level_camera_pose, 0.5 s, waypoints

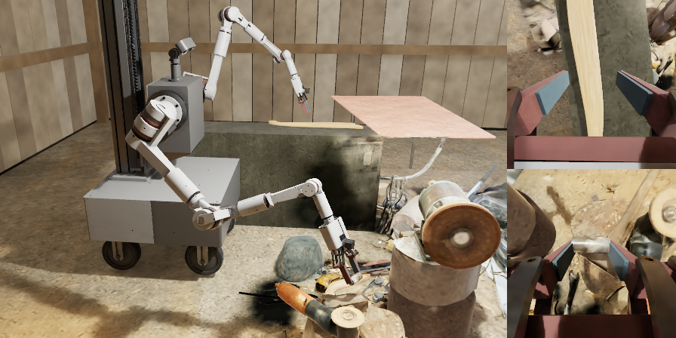R 319 813 1224, 39 85 -35, -66 -1 -75, 49. L 284 526 2320, 35 91 -19, -23 -12 -97, 68. Camera 1114, 0 34 94, 100 0 0
R580703556539585465434499425049 L571631830535591481477488403068

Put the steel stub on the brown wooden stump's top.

R594712535539585465433499425006 L571632830535592481477489403069
